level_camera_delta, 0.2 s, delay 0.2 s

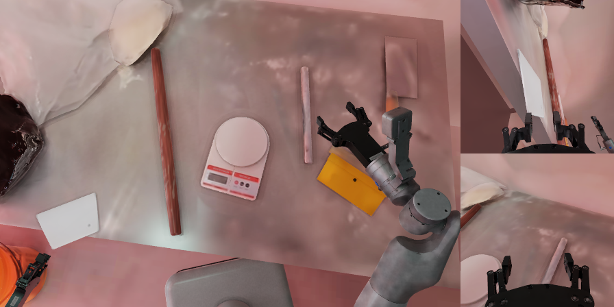R 235 668 288, -43 29 86, 89 1 45, 70. L -465 851 -18, 38 10 92, 23 -97 1, 28. Camera 877, 0 96 29, 100 0 0

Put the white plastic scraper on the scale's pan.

L500515498501496484499
